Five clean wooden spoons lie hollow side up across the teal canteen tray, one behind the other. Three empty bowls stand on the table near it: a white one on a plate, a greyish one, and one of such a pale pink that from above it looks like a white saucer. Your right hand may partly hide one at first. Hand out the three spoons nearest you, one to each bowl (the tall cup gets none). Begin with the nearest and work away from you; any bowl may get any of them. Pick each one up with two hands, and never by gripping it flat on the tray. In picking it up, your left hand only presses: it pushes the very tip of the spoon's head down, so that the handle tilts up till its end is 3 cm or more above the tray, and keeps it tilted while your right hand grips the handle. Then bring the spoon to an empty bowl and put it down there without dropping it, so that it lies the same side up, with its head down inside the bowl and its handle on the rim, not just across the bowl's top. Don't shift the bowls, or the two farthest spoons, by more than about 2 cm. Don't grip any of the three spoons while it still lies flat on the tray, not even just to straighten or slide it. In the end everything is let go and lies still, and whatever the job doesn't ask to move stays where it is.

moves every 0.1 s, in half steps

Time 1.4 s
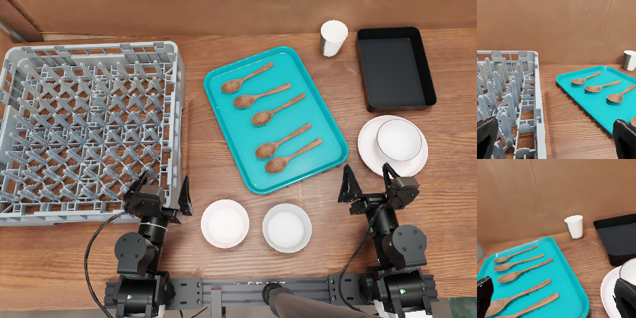C571 R566676308490504599597522509087 L456679306517508598599495484088

R489504510497486492500 L518504504486498496487
R480508520495472482500 L537508510475494491487
R461496538496456470500 L561482521466488483482
R439476548500440461500 L564444533469476475488
R422480557498426455500 L574448541463466470482
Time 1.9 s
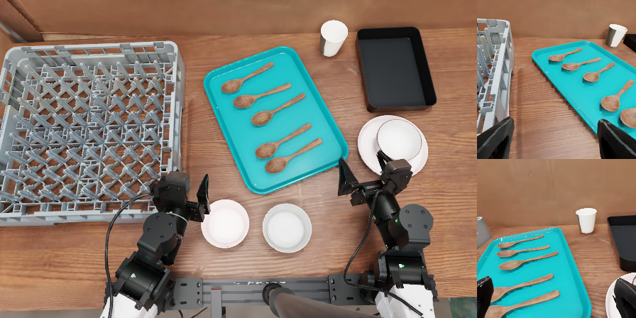C571 R563678316474512596596512525087 L473681308524531592597487479061

R417482564500420450500 L578472546455462469487
R412496566501414448494 L588494543445462467481
R414498565505410445494 L597498543442462463487
R420500563510408443495 L610494542442466459482
R423506560514404443500 L620490540443468455488
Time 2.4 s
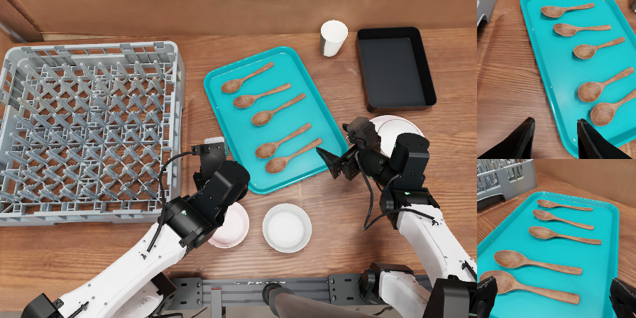C571 R550687330438542566572497569081 L492686315513569572597475507030

R431522552518400445500 L630498534442472454482
R444534547522398446500 L637508530439476455487
R461538538526398450500 L625532523438480457485
R475538532530400452500 L611554516439482460491
R484530530530402457495 L573564504444486464492
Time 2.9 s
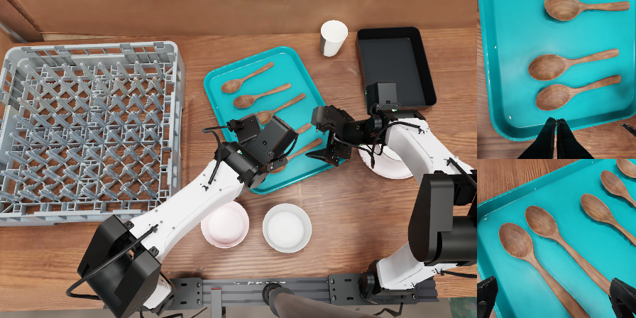C571 R541699333428568516517495598080 L514693320520589541588466532001

R492530527527406455495 L545562502447486467500
R499528526525414459500 L521552496458490477500
R505530524521420459500 L516544494469492482500
R506526520516430463500 L508544486478496490500
R507524518511436465500 L499546482484498497500
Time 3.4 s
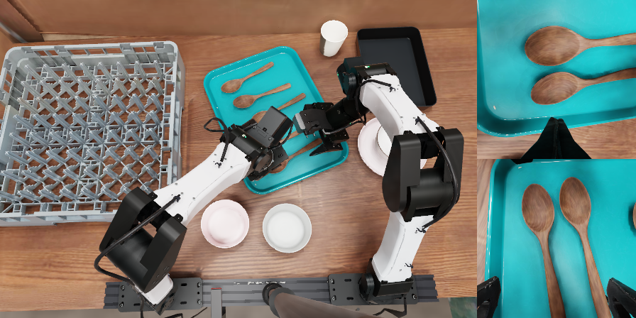C571 R540704334447583484466496594077 L516704319527594522583466544000

R508520517511454476495 L494544484489498500500
R510518517511470485495 L493538490491498500500
R509514510506484492500 L497526497494498499500
R506510507504490495500 L498520499
R502516496497494497500 L498518499
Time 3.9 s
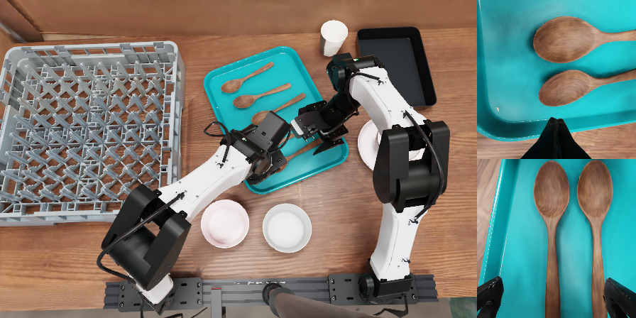C571 R541707334457588479451497587072 L516707317527594519583467545000

R501522483492494499500 L498518499
R500520485492496499500 L497516501
R500518485494496499500 L498516499
R499516488494496499500 L498516499
R498514490494496499500 L497514501
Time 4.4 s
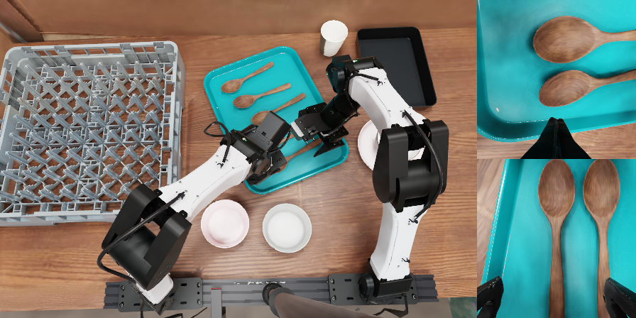C571 R541708333458588478451499587072 L516708317527594519583467545000

R499512493 L498516499
R499512493 L498514499
R498512495 L498514499
R497510497 L497514501
R497510497 L497516501
R497510497 L498514499
R497510497 L498514499
R497510497 L498514499
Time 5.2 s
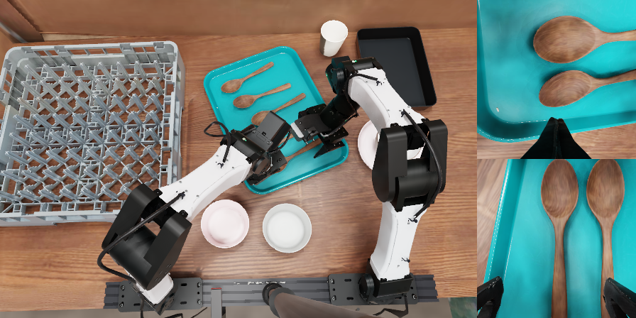C571 R541709333458588476450501587072 L516708317527594519583467545000

R497508497 L497514501
L498514499
L497512501
L498510499
L497510501
L498510499
L497510501
L497510501
L497508501
L498508499
L498508499
L498508499
L498508499
R502504510 L495512506501496503500
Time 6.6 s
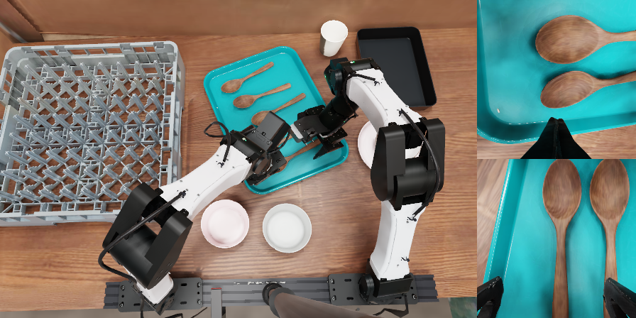C571 R541710332459587474449501586072 L516709317527594518583467545000

R505508518 L492514514504496506500
R505508518 L489518515505496509500
R504502515 L487520514505496509500
R504496511 L485522513502496510500
R501494512 L485526509500496511500
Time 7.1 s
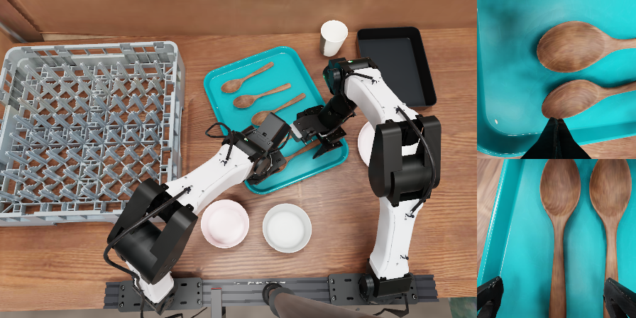C571 R541711333459587473449502586072 L515712318525595519583469546000

R502494510 L487528505500496511500
R502494510 L488526503498498510500
R504494511 L489524504499498508500
R504494511 L490522502499498508500
R502496510 L493516501499498506500
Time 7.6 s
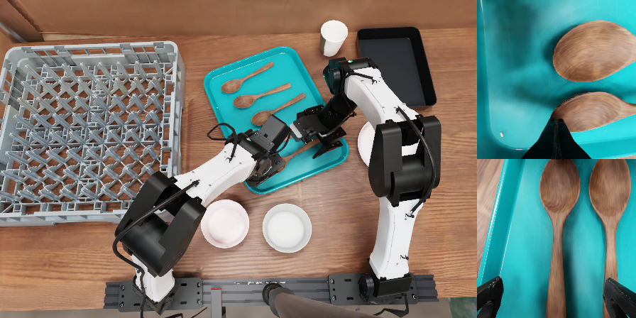C571 R541711333459587473449502586072 L514717318521596516584474548000

R502496510 L495514498498500504500
R503496508 L496510500
R504496511 L496508500
R505496509 L496506500
R504496511 L497506501
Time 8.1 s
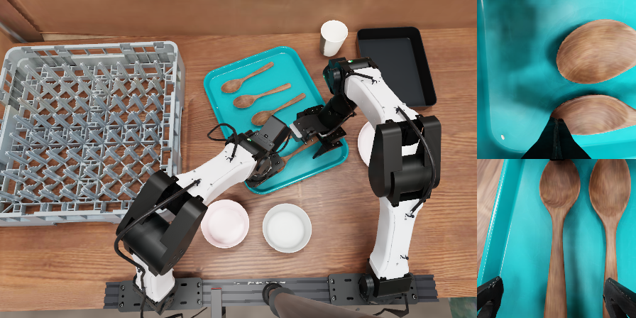C571 R541711333459587473449502586072 L514718318521597515584474548000

R502496510 L497506501
R502496510 L497506501
R502496510 L497506501
R502496510 L497504501
R504496511 L497504501
R503496508
R503498503
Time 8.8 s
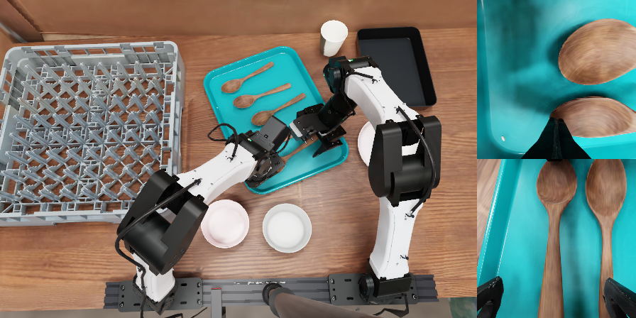C571 R541711334459587474449501586072 L514718317521597515584475548000

hold
hold
hold
hold
hold
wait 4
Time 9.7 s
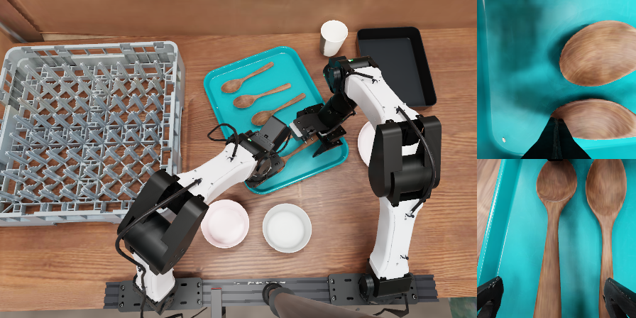C571 R541711334459587474449501586072 L514718318520597515584475548000

hold
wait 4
R500496500502500501482
R501494498502500501482
R501492498502500501476
R500488496502500501484
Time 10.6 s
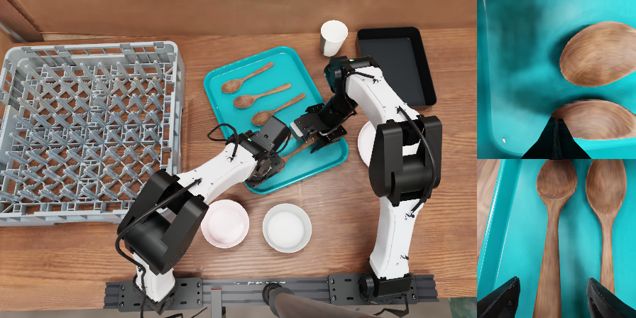C571 R541711334459587474449501586047 L514718318520597515584475548000

R500488496502500501460
R500488496500500500460
R500490496500500500478
R500490496502500501486
R499490497502500501486
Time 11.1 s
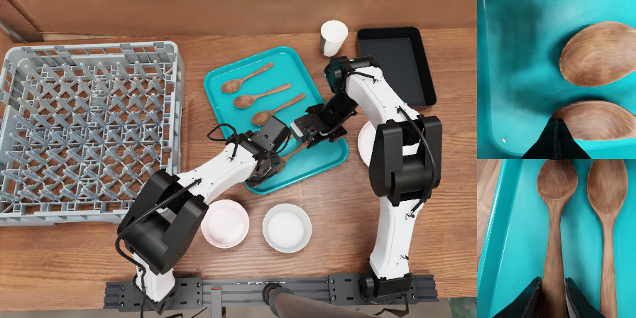C571 R542711334459587474449502586015 L514718318520597515584475548000

R499490497502500501486
R499490497 L509422524510500493500
R499488497 L518344548518500484500
R497432512514500502490 L506358579518500484500
R495376526525500502490 L491396603518500484500
R494338513529498504490 L472476564503502493500
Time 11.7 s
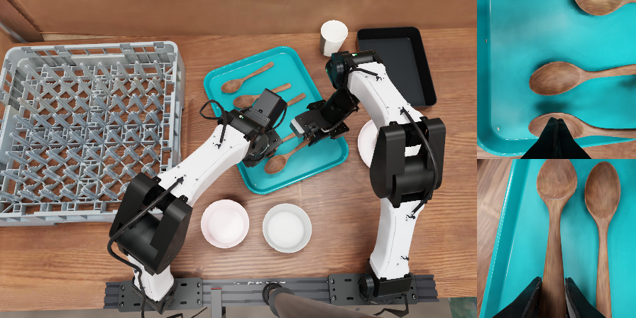C571 R542703334459588475449500586015 L511703329522595521582470550000

R496326489527498503490 L466534522493506497500
R499376423513498499490 L487536499494508493500
R501432376503496497490 L501516494500508489500
R503472341496496494490 L507508494500506489500
R499490340499496493490 L507510494497506492500
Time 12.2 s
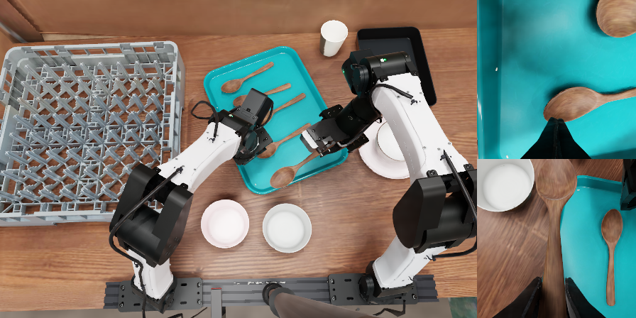C571 R543682315460590479447496585015 L507710331523595520582470549000

R499500351502496495490 L504504495496504494500
R500508358503498493490 L505500498498504495500
R501524395502500495490 L506500496498504495500
R499538428501500494490 L506498496498504495500
R500542461499502493490 L504498495498504495500
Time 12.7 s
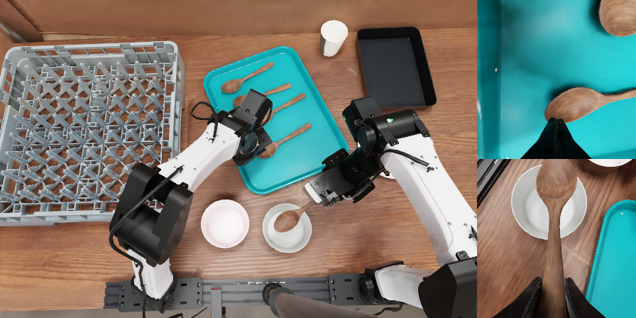C571 R544684293463591482444494583015 L507711331523595520582470549000

R498538475498500495490 L505498498
R498526484 L505496498
R498520486497502497490 L505496498
R498524486493502497490 L505496498
R497530488486502496490 L505496498
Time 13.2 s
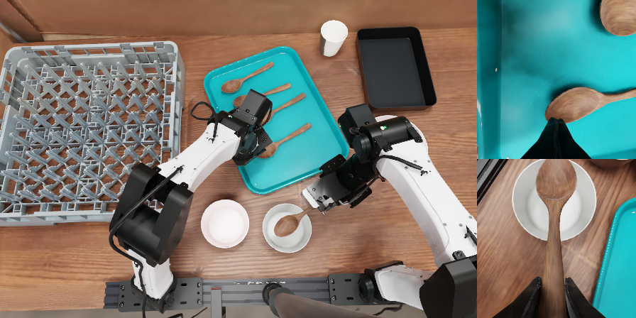C571 R544689292465592481444496583015 L507711331524595519582470549000

R499528487486502496490 L505496498
R499524488489502495490 L505496498
R499516488495502498490 L505496498
R499514488 L505496498
R497514488 L503496499
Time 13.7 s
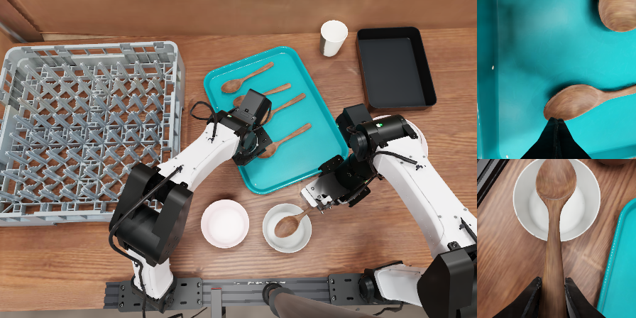C571 R544690292466592479444499583015 L508711330526595518582469548000

R497514488495500498490
R497514488495500498490
R497514488
R497512488
R497514488
R498510490
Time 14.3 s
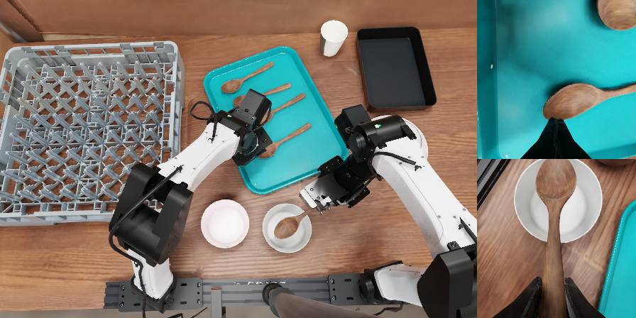C571 R544691291467592478444499583015 L508711330526595518582469548000

R500510491
R500510491
R500510491
R500510491
R500510491
R500510491
R498506495
R499504497
hold
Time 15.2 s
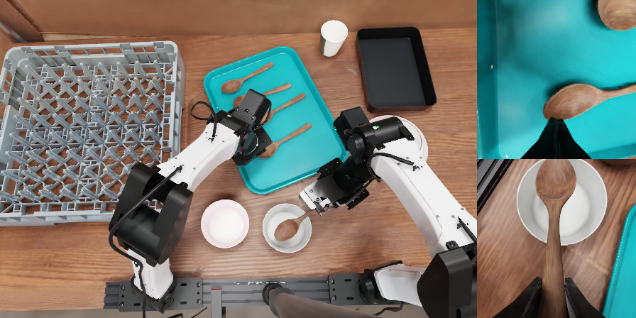C571 R544692290467592477444501583015 L508711330526595518582469548000

hold
R499524502
R499548506500502500490
R501562503496504500490
R503562499496504500490
R503550499496504500490
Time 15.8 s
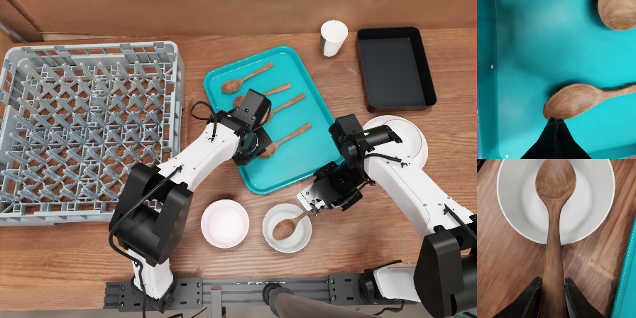C571 R543702292467592478444500583015 L508711330526595518582469548000

R503538499
R503526499497504501490
R503520499
R502514501
R502510501
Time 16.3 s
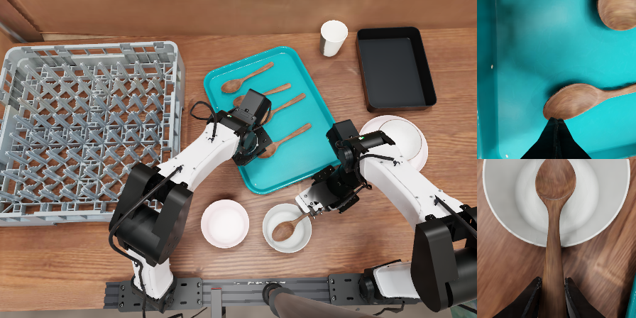C571 R543708292467592477445501583015 L508711330526595518582469548000

R502506501
hold
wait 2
R502500501499504502531
R502500501499504502531
R500498500500502500523
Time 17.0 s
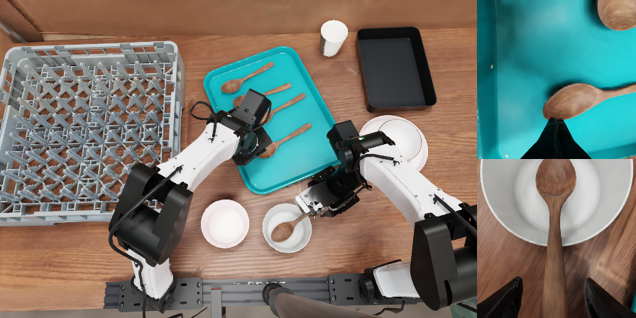C571 R544708291467591477446501584043 L508711330526595518582468548000

hold
hold
hold
hold
R501448522512500503500
R505400544524500506500
